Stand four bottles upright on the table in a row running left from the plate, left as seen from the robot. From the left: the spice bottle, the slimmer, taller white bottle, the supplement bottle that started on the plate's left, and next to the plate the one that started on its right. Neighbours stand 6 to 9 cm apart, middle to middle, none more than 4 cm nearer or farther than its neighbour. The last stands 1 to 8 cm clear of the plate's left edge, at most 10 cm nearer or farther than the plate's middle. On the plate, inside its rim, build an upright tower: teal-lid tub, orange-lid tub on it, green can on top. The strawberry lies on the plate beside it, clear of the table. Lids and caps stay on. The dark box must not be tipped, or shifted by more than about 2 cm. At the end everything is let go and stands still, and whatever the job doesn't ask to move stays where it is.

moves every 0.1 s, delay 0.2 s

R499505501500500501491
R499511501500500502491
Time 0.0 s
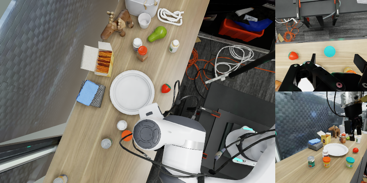C583 R525711240523597497457508410088e619603220

R497521502500499504493
R496531504500498507500
R495541505501497510500
R496547506501496512500
R497547506501496512500
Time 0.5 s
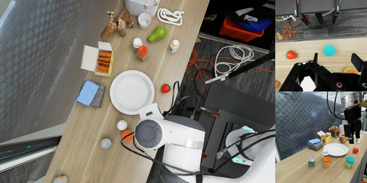C583 R523717241520598498457507410079e618603221

R499542506501496512500
R499535505500496510500
R500528505500497508500
R499522504500498507500
R499518503500498506500
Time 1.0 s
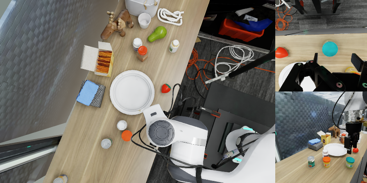C583 R522733242507600500460502408079e616603222

R499515503500498505500
R499512502500498504500
R499511503500499503500
R500511503
R500511503
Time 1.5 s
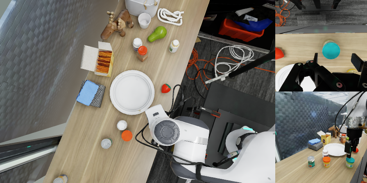C583 R521739242502600500461501408079e614604223

R500510503
R500507503
R500504503
R500502504
R500501504
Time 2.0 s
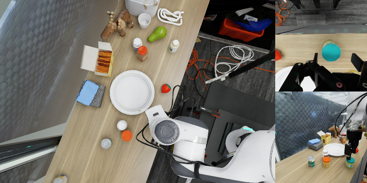C583 R521742242502600500462500408079e612604223

R500501504
R501501503
hold
hold
hold
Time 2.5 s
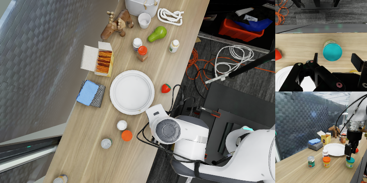C583 R521742243500600500462500408079e611604224

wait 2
R500507500
R499514500
R500514500
R499517500
R499517501
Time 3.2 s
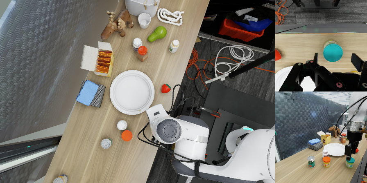C583 R521744243500600500462500407079e611604224

R498516501
R499515501
R499511500
R499511500
R498510500
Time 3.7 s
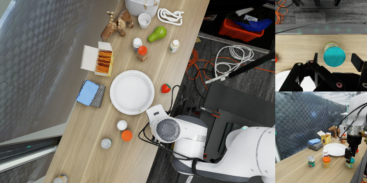C583 R522749243500600500463500407079e607605226

R499511500
R499510500
R499507500
R499505500
R499503501
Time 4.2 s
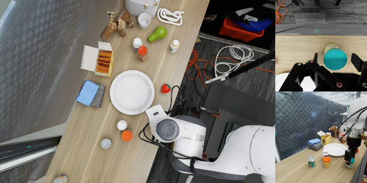C583 R522752243500600500463500407079e604606227

R499502501
R499502501
R498502500
R498502500
R498501500
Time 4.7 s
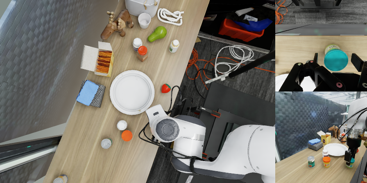C583 R522752243500600500463500407079e604606227

hold
R498499500
R498499500
R498499500
hold
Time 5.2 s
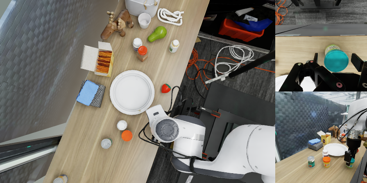C583 R522753243500600500462500408079e603606227

hold
hold
hold
hold
R501500499500499500460
R501499499500499500460
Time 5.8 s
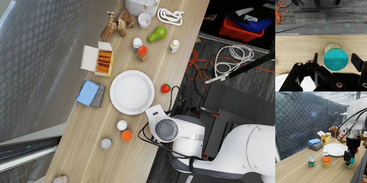C583 R521753243500600500462500408079e603606227

R501500499500499500460
R501500499500500500460
R501500499500500500460
R501500499500500500460
R501495500500500500460
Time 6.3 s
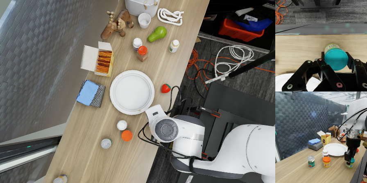C583 R521753243500600500462500408051e603606227

R501491500500500500460
R498482505500498500490
R495474509500497500490
R489468520500493500490
R484467530499490500490
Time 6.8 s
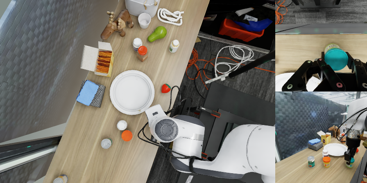C583 R520752244500600500463500407051e603606227

R481471538499486499490
R479476541499484499490
R477483541498482499490
R475489540498481499490
R473495541498481498490
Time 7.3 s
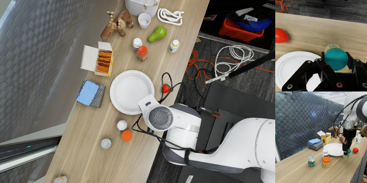C583 R514742255499600502476501403051e605606228

R471498541498481498490
R471503540498482498490
R473506536498484498490
R478507529498487498490
R482509523498490498490
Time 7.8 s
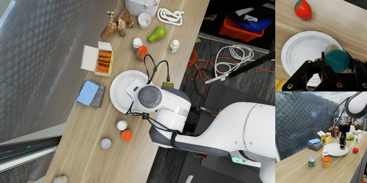C583 R505740270499600502499501400050e598608233

R486510518498492498490
R488509515499493499490
R491508513499494499490
R492505512499495499490
R494502509499496499490
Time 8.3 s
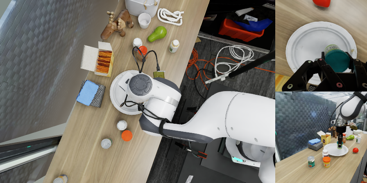C583 R500744278500600501510501400050e591612239

R495503508
R496504506
R497506505
R497506505
R498504505
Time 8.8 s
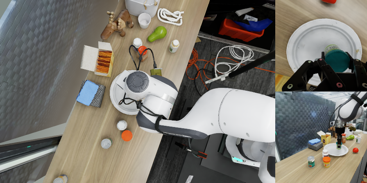C583 R499747280500600500513500401050e588614240

R498501505
R497499505
R497498505
R497498505
R498498504
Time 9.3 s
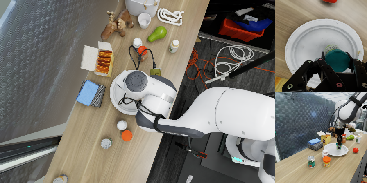C583 R499749280501600500513499401050e586615241

R499499502
hold
hold
hold
hold
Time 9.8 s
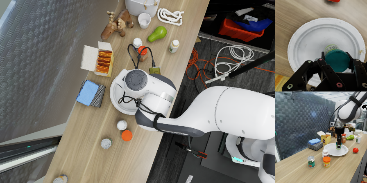C583 R498748281500600500514500401050e586615241

R500505499
R499508500
R499510500
R498511500
R498510501
R497510501
R497510501
R496510501
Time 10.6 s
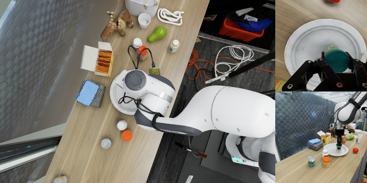C583 R499751281502600499514499401050e585616242

R496507502
R497504502
R497502502
R497501502
R497500501
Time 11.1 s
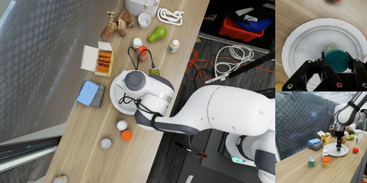C583 R499754281502600499514498401050e583617243

R497500501
R498501501
hold
hold
hold
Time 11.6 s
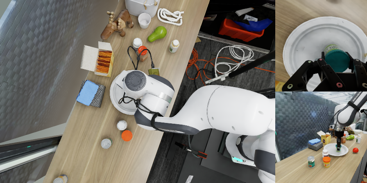C583 R497754281501600499514499401050e583617243

hold
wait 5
R502500499500500500523
R502500499500500500522
R502500499500500500523
R501499499500500500515
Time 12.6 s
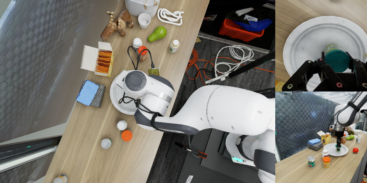C583 R497754281500600500514499401054e583617243

R500495500500500500506
R500490500
R502481501
R504472501
R513463502500497500500
